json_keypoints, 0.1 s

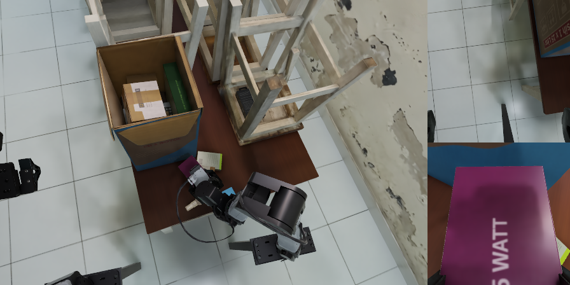R 285 -80 150, 73 23 -64, 48 -84 24, 64. L 274 353 504, 46 1 -89, 1 -100 0, 98. Camera 61 13 1082, 35 -17 -92, -19 -97 11
{"right": {"points": [197.5, -108.5, 227.4, 265.0, -44.9, 140.5, 305.3, -115.9, 160.4]}, "left": {"points": [219.1, 352.5, 611.0, 274.2, 294.2, 504.0, 273.3, 412.3, 504.3]}}

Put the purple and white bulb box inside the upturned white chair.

{"right": {"points": [192.5, -131.9, 240.8, 261.1, -74.8, 151.3, 296.1, -143.6, 169.4]}, "left": {"points": [219.0, 352.5, 611.1, 274.2, 294.1, 504.2, 273.2, 412.3, 504.5]}}
